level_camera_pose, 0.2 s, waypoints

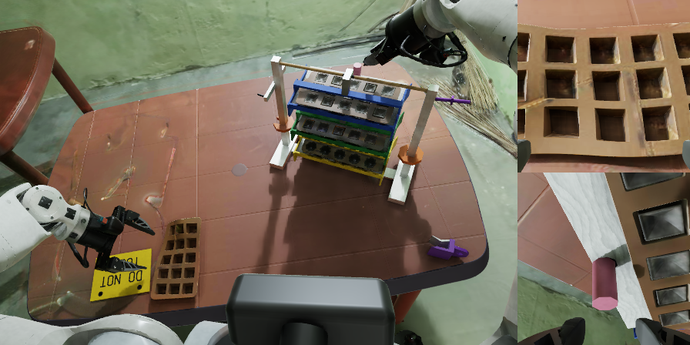R 166 528 637, -45 79 41, -67 0 -74, 29. L -387 775 331, 57 82 -5, -9 0 -100, 82. Camera 851, -12 82 56, 99 14 0
R542632409455579541433500426029 L403694333557582495491500400082

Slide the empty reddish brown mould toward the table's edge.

R542632409455579541433500426030 L403697332558582496492500400082
